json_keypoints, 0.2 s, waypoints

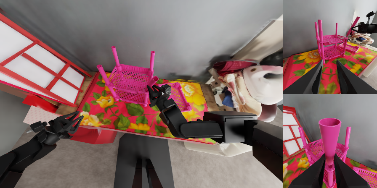R 456 -21 344, 89 45 -1, 45 -89 -2, 22. L 327 336 280, 79 -61 -5, -61 -79 0, 36. Base. Camera 218 27 671, 51 0 -86, 0 -100 0
{"right": {"points": [349.4, -74.9, 345.1, 446.9, -2.0, 344.5, 465.8, -39.1, 343.5]}, "left": {"points": [232.3, 409.6, 286.8, 310.1, 314.3, 280.2, 344.3, 358.6, 280.5]}, "base": [0.0, 0.0, 0.000]}

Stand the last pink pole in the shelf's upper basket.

{"right": {"points": [351.2, -75.0, 346.8, 453.7, -11.8, 346.7, 462.8, -29.6, 346.3]}, "left": {"points": [232.2, 409.6, 286.6, 310.2, 314.4, 280.2, 344.2, 358.5, 280.4]}}
